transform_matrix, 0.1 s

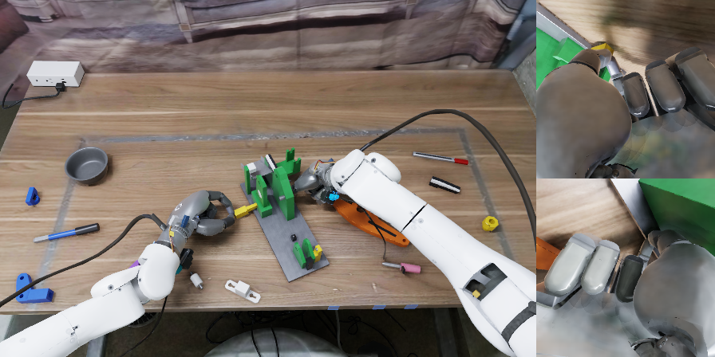R 584 -36 20, -15 66 -73, -63 51 59, 0, tips -33 -159 228, -35 -165 229, -14 -141 137, 7 -140 130, 21 -146 122. L 529 95 24, 15 -68 -72, 93 34 -12, 0, tips -50 167 211, -53 172 213, -25 149 131, -6 151 126, 10 156 118. Camera 37 28 877, 57 -1 -82, -3 -100 0
right matrix: -0.763 -0.629 -0.151 0.584 -0.551 0.509 0.662 -0.036 -0.339 0.587 -0.735 0.020; gripper: 0.000; thumb: -0.033 -0.159 0.228; index: -0.035 -0.165 0.229; middle: -0.014 -0.141 0.137; ring: 0.007 -0.140 0.130; little: 0.021 -0.146 0.122
left matrix: -0.330 0.931 0.155 0.529 0.651 0.343 -0.677 0.095 -0.684 -0.123 -0.719 0.024; gripper: 0.000; thumb: -0.050 0.167 0.211; index: -0.053 0.172 0.213; middle: -0.025 0.149 0.131; ring: -0.006 0.151 0.126; little: 0.010 0.156 0.118

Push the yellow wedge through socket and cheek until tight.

right matrix: -0.755 -0.634 -0.170 0.578 -0.559 0.486 0.671 -0.024 -0.343 0.602 -0.721 0.020
left matrix: -0.326 0.934 0.147 0.526 0.647 0.334 -0.685 0.092 -0.689 -0.128 -0.713 0.025
